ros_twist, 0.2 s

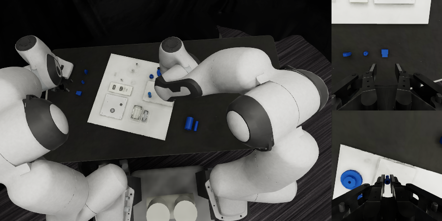R 456 -42 86, -1 1 -100, -100 3 1, 11. L 488 424 113, -1 0 -100, -95 32 1, 38. Camera 20 7 1091, 30 -2 -95, -9 -100 -1

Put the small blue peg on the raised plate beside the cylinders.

right_twist: {linear: {x: -0.052, y: -0.077, z: 0.000}, angular: {x: -0.01, y: -0.01, z: 0.00}}
right_gripper: {position: 0.000}
left_twist: {linear: {x: 0.001, y: 0.002, z: 0.000}, angular: {x: 0.00, y: 0.00, z: 0.00}}
left_gripper: {position: 0.038}
